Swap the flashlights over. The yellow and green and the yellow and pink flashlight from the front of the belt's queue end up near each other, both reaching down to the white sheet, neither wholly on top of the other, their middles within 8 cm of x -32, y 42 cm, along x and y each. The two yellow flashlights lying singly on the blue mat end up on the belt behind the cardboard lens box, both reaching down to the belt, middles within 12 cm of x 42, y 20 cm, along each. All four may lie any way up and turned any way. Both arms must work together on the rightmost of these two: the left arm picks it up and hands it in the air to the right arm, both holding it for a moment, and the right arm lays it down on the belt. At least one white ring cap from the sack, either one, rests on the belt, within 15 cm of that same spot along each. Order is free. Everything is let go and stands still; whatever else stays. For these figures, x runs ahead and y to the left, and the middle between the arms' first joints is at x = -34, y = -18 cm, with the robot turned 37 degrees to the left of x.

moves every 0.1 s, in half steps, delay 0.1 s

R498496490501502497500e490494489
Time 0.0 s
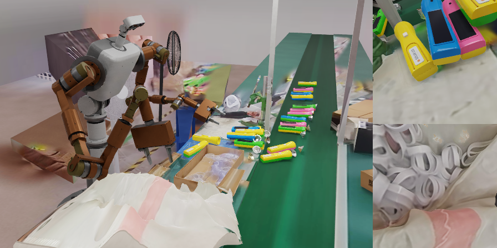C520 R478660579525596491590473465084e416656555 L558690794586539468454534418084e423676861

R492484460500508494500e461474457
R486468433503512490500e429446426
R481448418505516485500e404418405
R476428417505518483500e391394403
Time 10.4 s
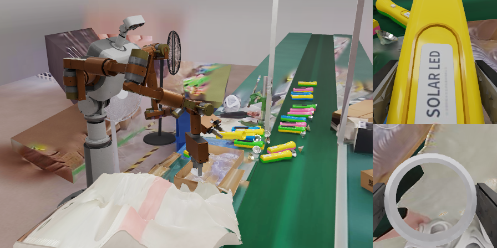C520 R521684602508600497529495405052e459574556 L559688715573545448442501419043e467688820

R617510477505516483490 L577488396504508505490
R615510477505514483490 L579486395501508504490
R615510477503514484490 L579488395501508504490e604458422
R615510477503516484490 L578490397502508506490e602448423
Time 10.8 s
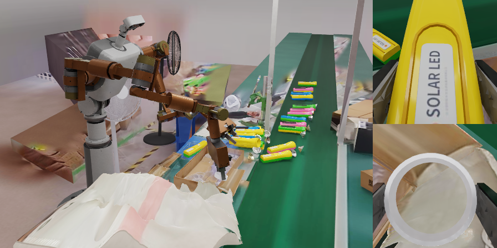C520 R546685597520598498518494402052e464580561 L575687693567549445437500422043e488682802

R613510478505516483490 L578488397504510505490
R613510478505514485490 L579488395504510505490
R615512477505514485490 L576490394501508504490
R604528482505518483490 L573498397501508504490
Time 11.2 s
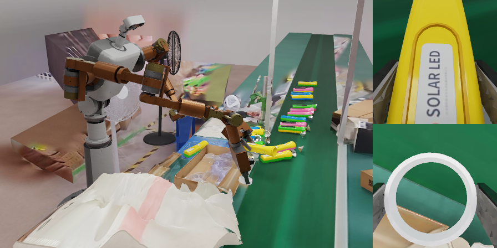C520 R571687591532595498506496400052e471589571 L591687672562553442432499427043e505669786

R593544486506518481490 L570508400502510506490
R561570493505514483490 L554540425502510506490
R537590495503514486490 L535570449502508506490
R516586498503510490490 L518584474504506505490
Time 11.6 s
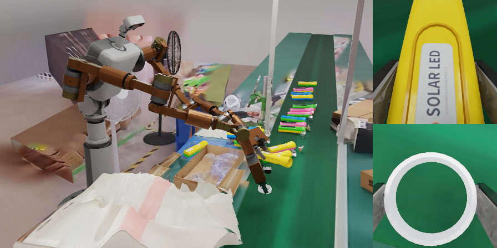C520 R586700588543590497494499400052e476601581 L602697656555557439427497431043e514656771

R506574500502506495490 L508576487501504504490e504472471
R500552500 L502554493
R499536504 L502536499
R499528503 L500528500
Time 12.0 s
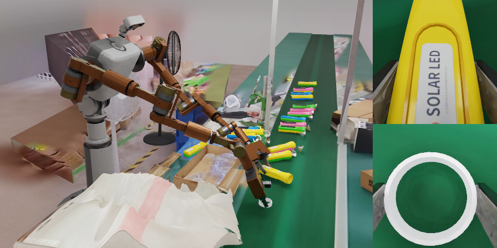C520 R586711588545589496492500400052e477611587 L603711655553559439426496432043e514651765

R501524502 L499522498
R500514500500500500516 L499512498500502500519
R499504503500500500516 L499502498500502500519
R500500500500500500507 L500500500500500500507
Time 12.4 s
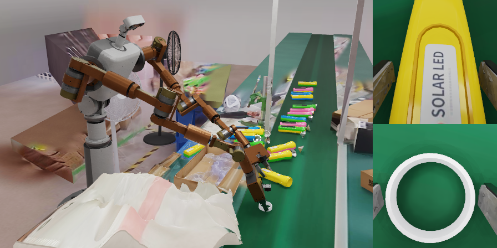C520 R586714588545589496492500400067e477613589 L603713654552559438426496433061e513651764

hold
hold
hold
hold
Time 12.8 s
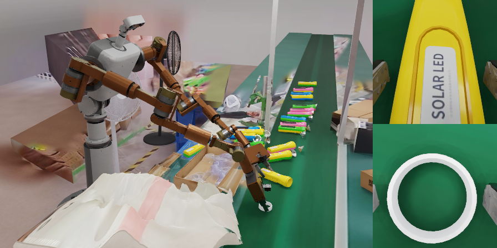C520 R586714588545589496492500400067e477612588 L603713654553559438426497433061e514651765

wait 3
R498482501 L501480502
R498466501 L499458504
R499438498 L497426510
R497418497 L495404515
R483400500 L502406529500494500500
